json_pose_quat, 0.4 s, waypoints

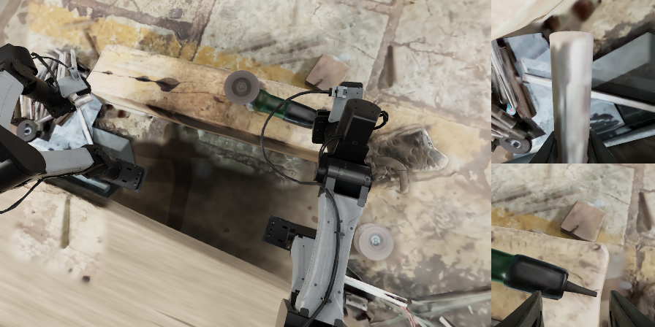R 322 -263 209, 67 18 -72, 26 -96 0, 45. L 141 484 71, -2 14 -99, -53 -84 -11, 20. Camera 93 -202 872, 7 14 -99, 34 -93 -10
{"right": {"position": [0.322, -0.263, 0.209], "rotation": [0.049, -0.920, -0.124, -0.369], "gripper": 0.045}, "left": {"position": [0.141, 0.484, 0.071], "rotation": [0.063, -0.959, 0.274, 0.028], "gripper": 0.020}}

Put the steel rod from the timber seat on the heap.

{"right": {"position": [0.322, -0.263, 0.208], "rotation": [0.048, -0.920, -0.123, -0.369], "gripper": 0.044}, "left": {"position": [0.148, 0.662, 0.051], "rotation": [0.118, -0.988, 0.081, -0.055], "gripper": 0.000}}
